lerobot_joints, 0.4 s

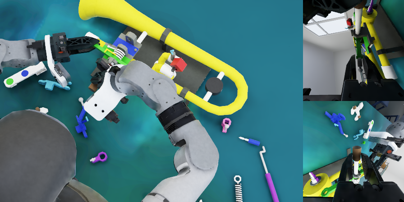R joints -76 -29 55 13 -15 -27 58, 283 77 139, 5 64 -77, 12 76 64, 18. L joints -45 53 -22 41 64 -60 26, 365 123 145, 57 -82 -8, 6 14 -99, 14. Camera 6 -175 949, 33 14 -93, 40 -92 0
{"right_j1.pos": -76.3, "right_j2.pos": -29.4, "right_j3.pos": 54.9, "right_j4.pos": 13.2, "right_j5.pos": -15.5, "right_j6.pos": -26.5, "right_j7.pos": 58.0, "right_grip.pos": 21, "left_j1.pos": -44.9, "left_j2.pos": 52.5, "left_j3.pos": -22.2, "left_j4.pos": 41.1, "left_j5.pos": 63.8, "left_j6.pos": -59.5, "left_j7.pos": 26.3, "left_grip.pos": 18}

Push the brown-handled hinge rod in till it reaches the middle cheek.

{"right_j1.pos": -76.7, "right_j2.pos": -29.7, "right_j3.pos": 54.8, "right_j4.pos": 13.1, "right_j5.pos": -15.8, "right_j6.pos": -26.0, "right_j7.pos": 58.4, "right_grip.pos": 0, "left_j1.pos": -44.9, "left_j2.pos": 52.8, "left_j3.pos": -22.1, "left_j4.pos": 40.8, "left_j5.pos": 63.7, "left_j6.pos": -59.5, "left_j7.pos": 25.6, "left_grip.pos": 33}
